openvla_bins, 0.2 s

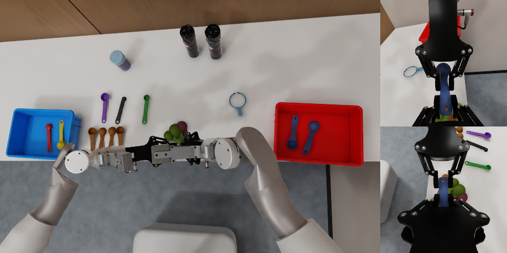R -17 62 751, -44 4 90, -9 -100 0, 15. L -47 65 759, 97 -11 20, 11 99 0, 17. Camera 861, -17 -18 -97

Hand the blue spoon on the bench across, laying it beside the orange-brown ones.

128 128 128 128 128 128 126 128 128 128 128 128 128 0
